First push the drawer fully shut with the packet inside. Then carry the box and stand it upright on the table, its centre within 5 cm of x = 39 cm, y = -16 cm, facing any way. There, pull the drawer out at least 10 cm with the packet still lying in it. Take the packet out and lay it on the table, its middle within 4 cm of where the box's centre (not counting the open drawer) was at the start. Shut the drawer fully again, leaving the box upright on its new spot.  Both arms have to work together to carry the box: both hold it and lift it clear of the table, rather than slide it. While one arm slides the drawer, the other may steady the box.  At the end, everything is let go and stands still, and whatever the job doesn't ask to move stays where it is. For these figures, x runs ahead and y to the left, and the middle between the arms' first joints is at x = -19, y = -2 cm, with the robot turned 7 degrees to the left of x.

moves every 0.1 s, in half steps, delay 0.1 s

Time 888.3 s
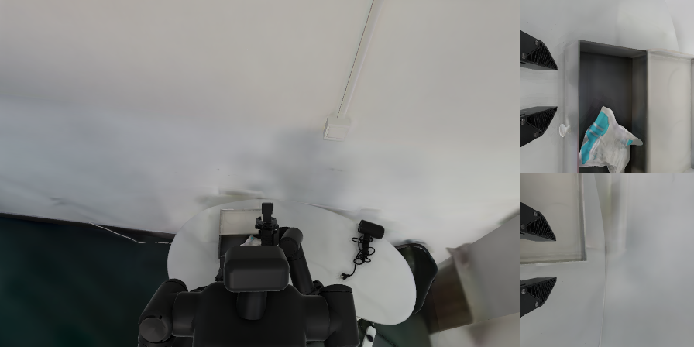C551 R518777399500571571600500500045e558757294 L476804351500574567600500500045e431745241

L499510567
L501500575
L500492594e508540592
L500492600e502538604
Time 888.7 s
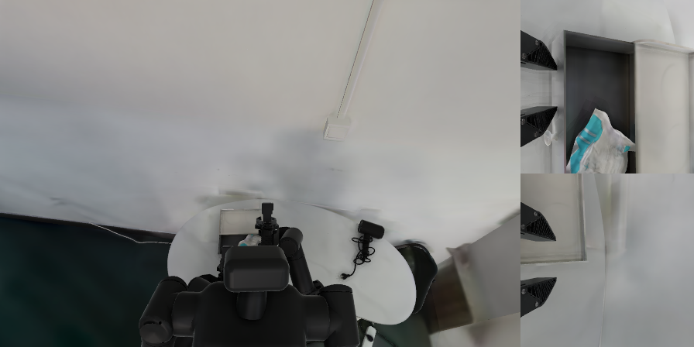C551 R518777399500571571600500500045e558757294 L476807364500575566600500500045e433752253

L494490601
L496490593
L500492569
L500494551e486506560
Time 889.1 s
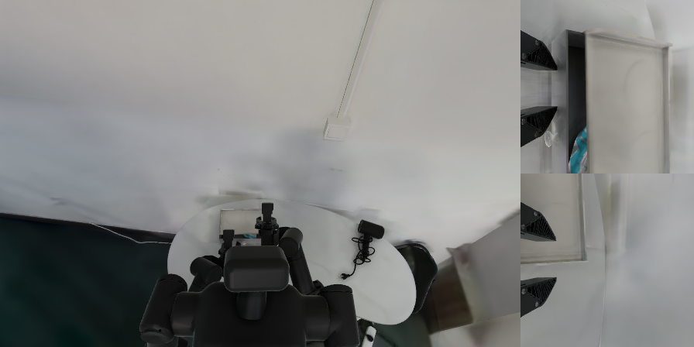C551 R518777399500571571600500500045e558757294 L476806382500574567600500500045e434757270

L501498524e479500539
L498500511
hold
hold
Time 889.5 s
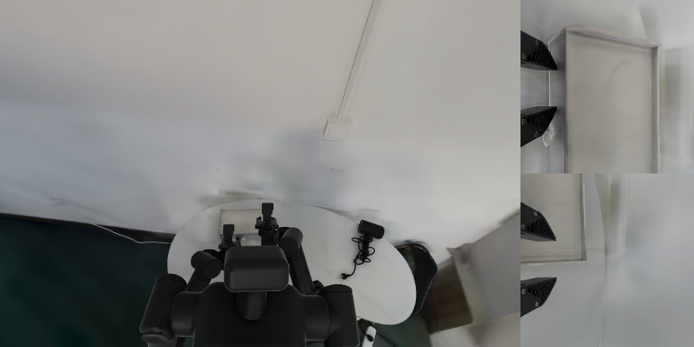C551 R518777399500571571600500500045e558757294 L475806387500574567600500500045e433758276

hold
R498516502 L498480490
R498534502 L496462478
R498542498 L486434482502500500500
R498540498e544496505 L480418490504500499500e481496506
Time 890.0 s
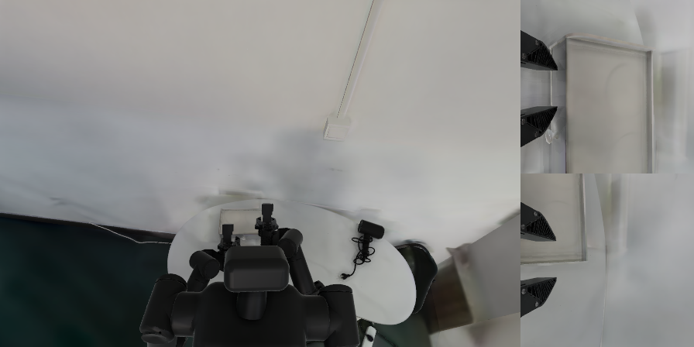C551 R518780400500570571600501500045e560757294 L474800384500574567600500500045e432758275

R498524498e544494514 L467418521506500499500e470496533
R504508499 L454434546507502503500
L444454568507500503500
Re526492515 L442474577
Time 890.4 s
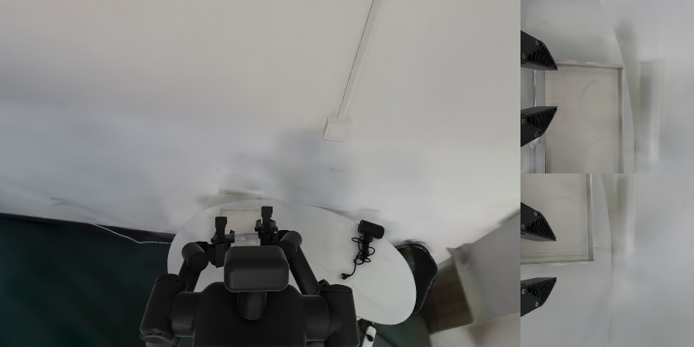C551 R518784400500571571600500500045e566756295 L468787389501572569600500499045e428757281

Re530490518 L453488560504500501500e453484550
L466492544e452482534
L486500519
L499500506
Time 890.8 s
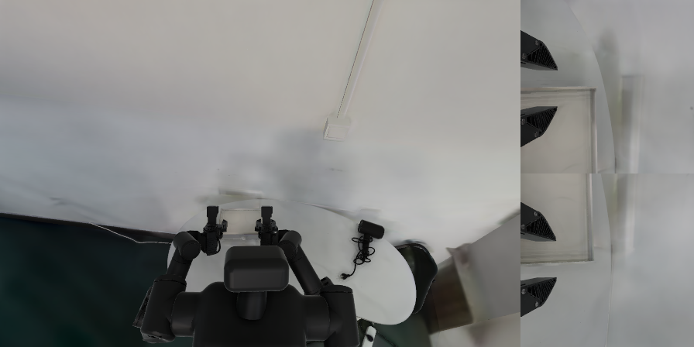C551 R518784400500571571600500500045e569755296 L459784400500571571600501499045e421755289

L504500499
L504502497
hold
hold
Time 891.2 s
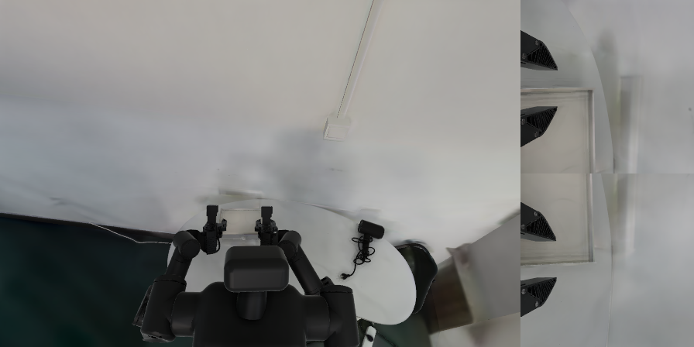C551 R518784400500571571600500500045e569755296 L459784400500570571600501499045e421754290

hold
hold
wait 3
R501510514500502500487 L501516516500498500488
R504520528500500500487 L500532533500498500488
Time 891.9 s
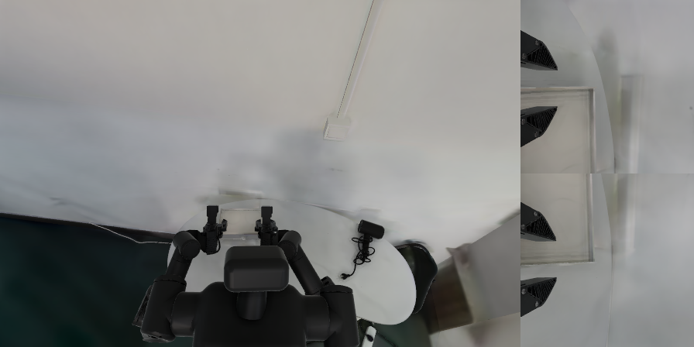C551 R518785400500571571600500500044e570755297 L459785401500570571600501499044e421754290

R502526528500500500490 L502538530500500500491
R503526526e522488526 L500536520
R499528516e525488524 L500522508
R502526512 L500506502
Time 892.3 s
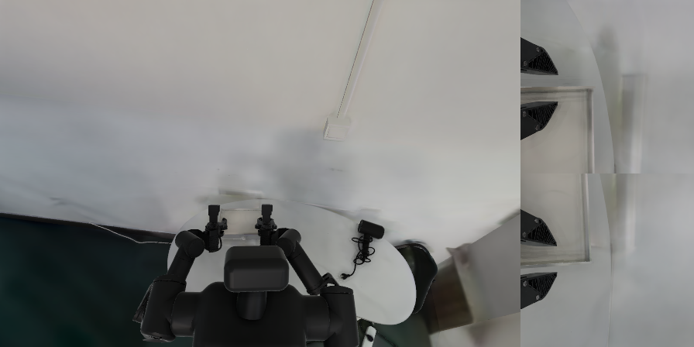C551 R519790406500571571600501499033e572753301 L460792405500571571600501499034e420754292

R499516504500498498468 L501498504500500500467
R500506500500498500468 L500498502500500500467
R500498502500498500478 L500500502500500500477
Re510496508
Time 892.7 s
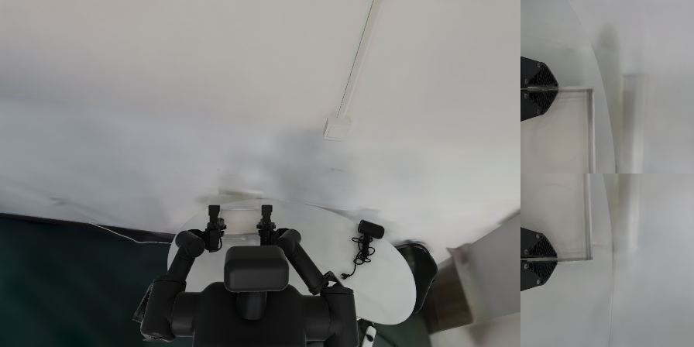C551 R519792406500571571600500500004e573752302 L459792406500570571600501499004e420754292

Re507496507
hold
hold
hold
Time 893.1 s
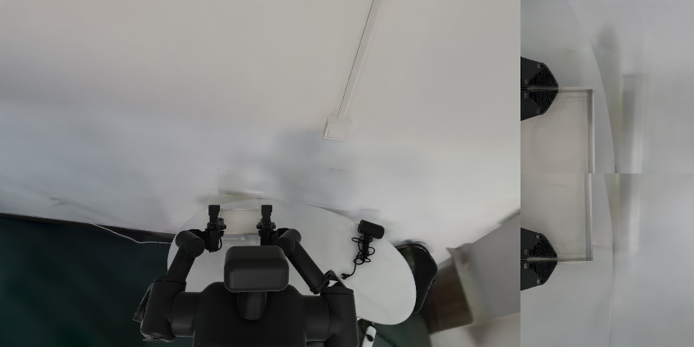C551 R519793406500571570600500500004e574752302 L459792406500570571600501499004e421754293

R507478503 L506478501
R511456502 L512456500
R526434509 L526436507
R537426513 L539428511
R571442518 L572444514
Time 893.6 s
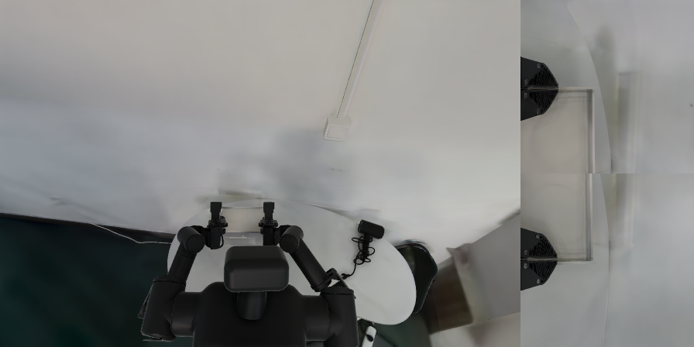C551 R523783406500572570600500500003e578750303 L464783405499571570600502499004e426755297

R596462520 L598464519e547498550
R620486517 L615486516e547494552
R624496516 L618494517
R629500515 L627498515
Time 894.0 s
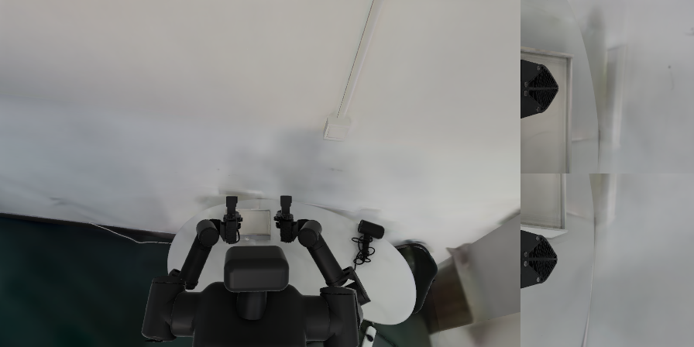C551 R544778410499571571600501501000e588747303 L485778409500571571600501500000e436755305

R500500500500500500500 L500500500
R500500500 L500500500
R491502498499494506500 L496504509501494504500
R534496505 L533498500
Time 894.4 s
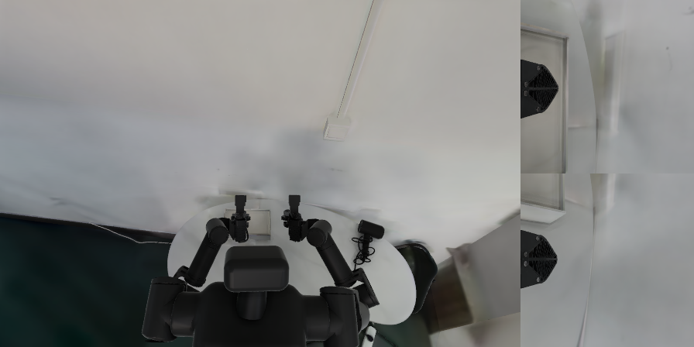C551 R551778412499570571600501500000e593745301 L492778409501571571600501498000e441755307

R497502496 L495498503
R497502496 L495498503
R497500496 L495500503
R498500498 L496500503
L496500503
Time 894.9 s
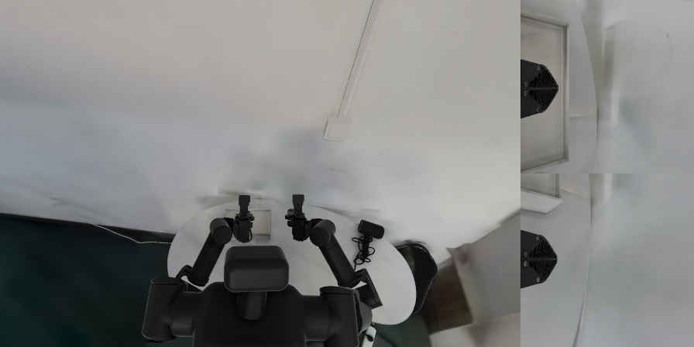C551 R551778411499570571600501500000e595744301 L492778409501571571600501499000e442755308

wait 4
R482504489500500498540 L480504492500500500540
R464510481500500498540 L460508486500500500540
R425518464498500502536 L431516471500500500537
R407524451498502502518 L412520460500502500518e403496456
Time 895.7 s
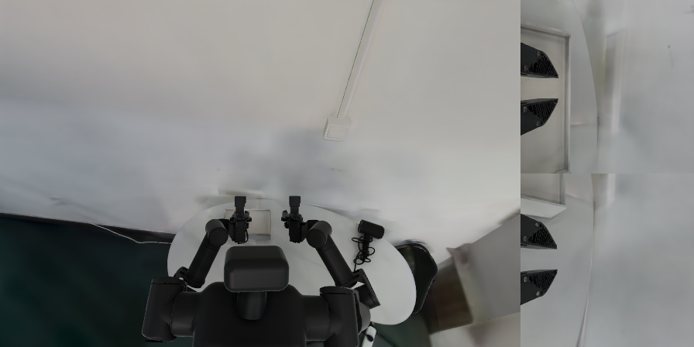C551 R546779409501570571600500500031e592746300 L486779408500570571600500499032e437755305

R398524447498500502507 L404524458498502502507e396490451
R402524448498500500500 L409522461
R427518462 L437516470
R445514472 L454514477
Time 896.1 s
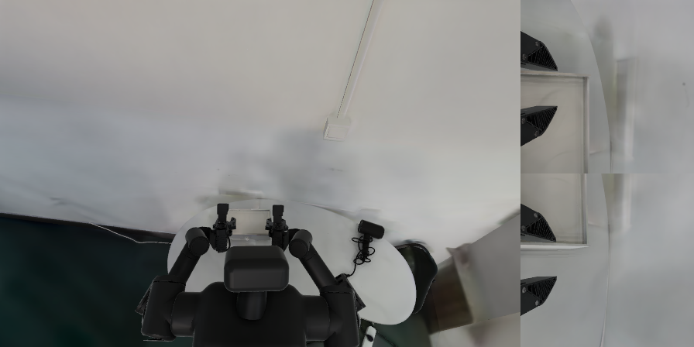C551 R527784399501571570600500498043e581752297 L467783401500570571600501498044e420753296

R477504488 L481508487
R489502494 L495504493
L504500497
L504502497
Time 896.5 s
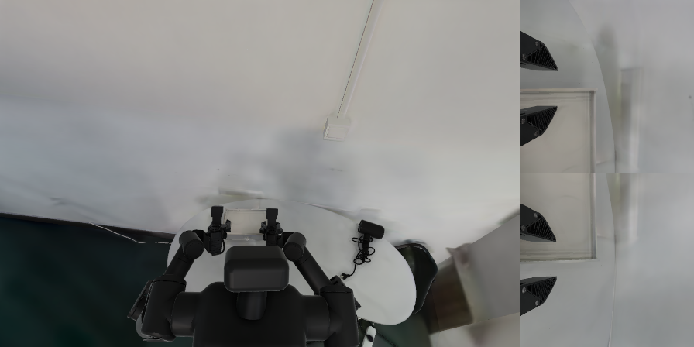C551 R524785397501571570600500498043e578753296 L464784399500570571600501498044e416752293

L504502497
L504502497
L504502497
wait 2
R499510515500502500489 L502510512500502498489
R498520529500500500489 L503520526500502498489
R498526533500500500492 L496526531500500500491
R502524530 L500526529
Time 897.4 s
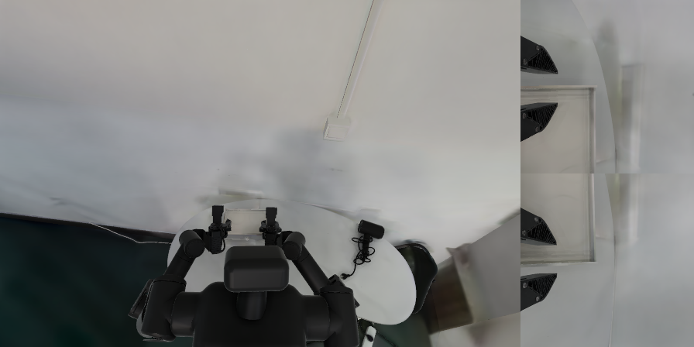C551 R523787401501571570600500498034e578753298 L465787402502571571600500497035e416752294

R500526520 L500526518
R501526514e511492512 L498526513
R501518506500498500467e513492512 L499516506500500500468
R505508503500498498467 L496504503500500500468
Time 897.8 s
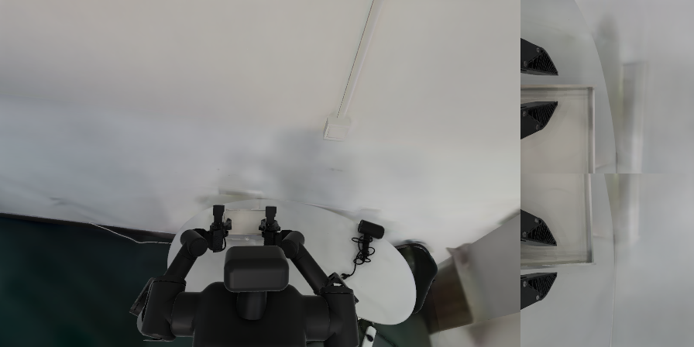C551 R523793404501571571600501498023e578752300 L465792405502571571600499497023e417752295

R504500501500500498477 L496498503500500500478
R498500502500500500495
hold
hold
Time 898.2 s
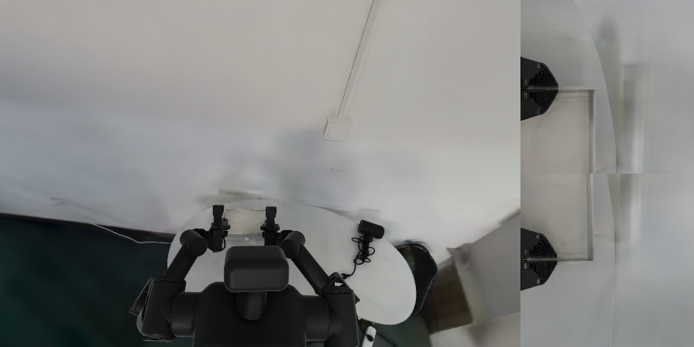C551 R524793404501571571600500498004e579751301 L464792406502571571600500498004e417752296

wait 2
R504480501 L508478500
R509458502 L513458502
R523438512 L528438509
R534430516 L537430511
R565442520 L568444515
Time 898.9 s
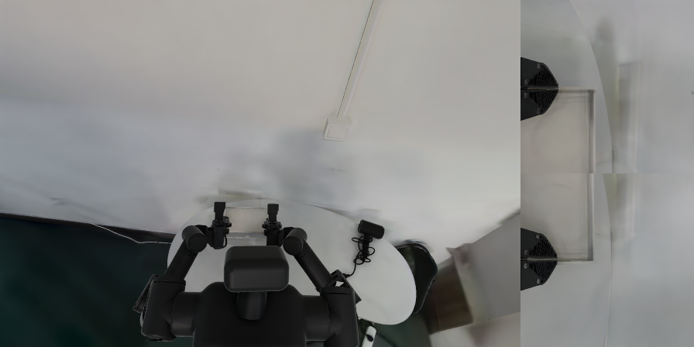C551 R527784404501572569600500498004e582750301 L468783405501572570600501498004e422753300

R588458523 L593458518
R611478525502498500497 L615478516
R619488525 L624488516502500498498
R625494522 L629496515
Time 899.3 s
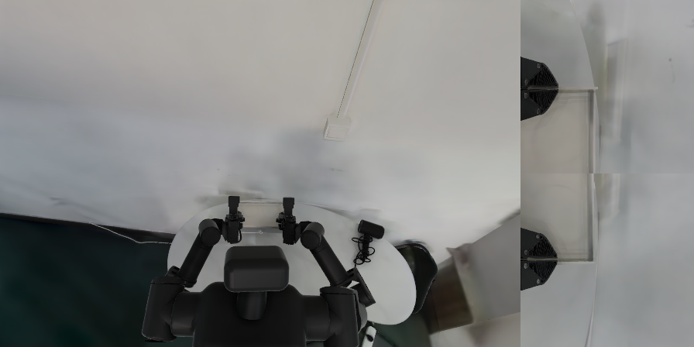C551 R547779408499571570600501500004e593745300 L488778409500571571600500499004e436753308

R622496520e559468478 L627496515e567484548
R622496520e553468479 L627496513500500498498e561478551
R623496522500500500497 L627494513
R614502520 L619498513
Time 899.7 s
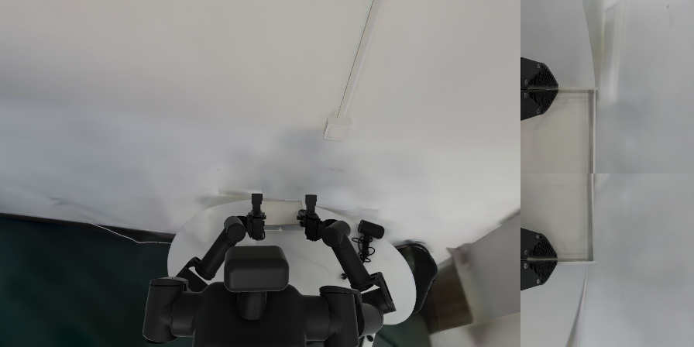C551 R571780412499571570600501501004e605738296 L512779412500571570600500500004e449750317

R602508518 L606504511e525452573
R574526514 L579522509
R553538512 L559534509
R533544504 L537542503
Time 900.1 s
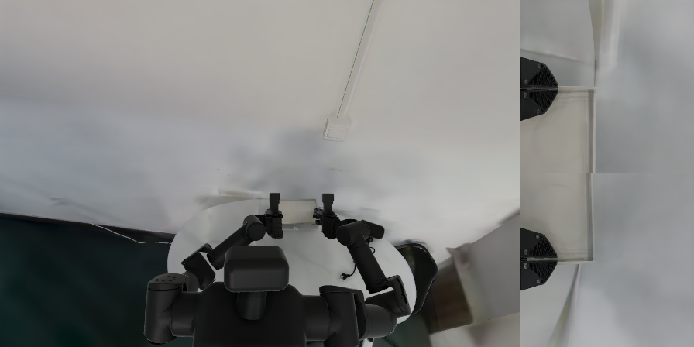C551 R585784415499571570600500501004e612733294 L526783414500571570600499501004e454744326

R521540502 L527538501
R511532502 L516530499
R505526503 L510524500
R503512505502500500540 L508510500e497488515
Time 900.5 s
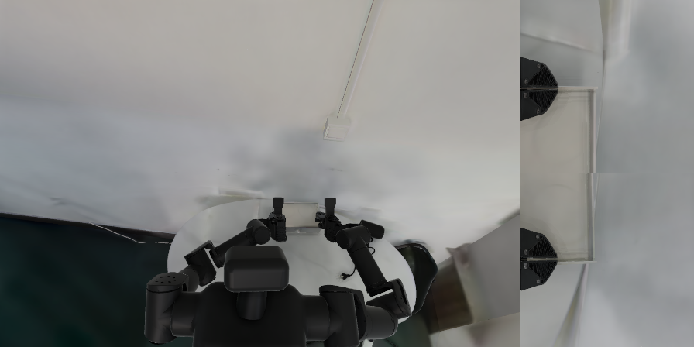C551 R589792415499572570600500501004e612733292 L530791414500571570600500500004e455742329

R501502504502500500540 L508498498e495486517
R500502500500500500533e494508499 L504494501
R502500500498500500515e494508499 L501494504
R500500500498500500505 L501496504
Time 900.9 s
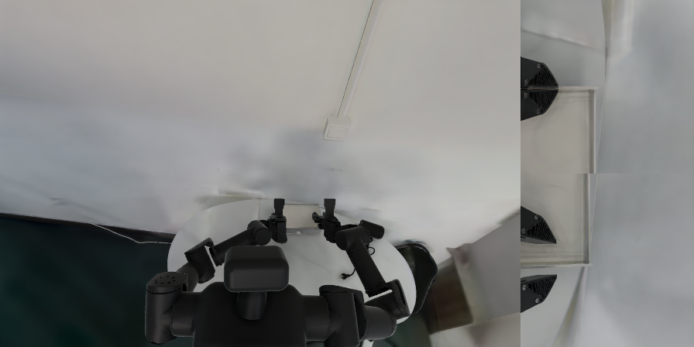C551 R589793415499571570600500501040e611734292 L531792414501571570600500499004e454741331

L501496504
L501496504
L501496504
L500496502
hold
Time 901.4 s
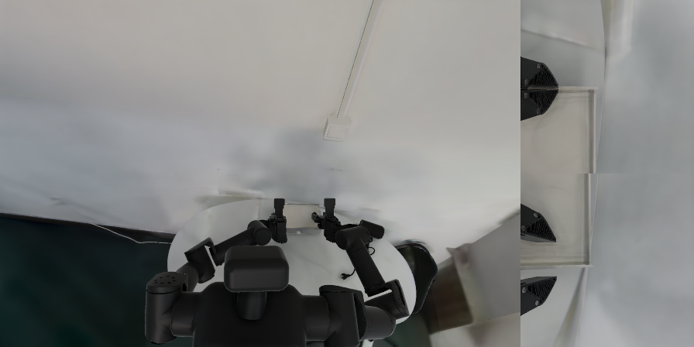C551 R589793415499571570600500501043e611734292 L531792414501571570600500499004e455741331

hold
hold
R501482485
R500464471
R492466451506500501500
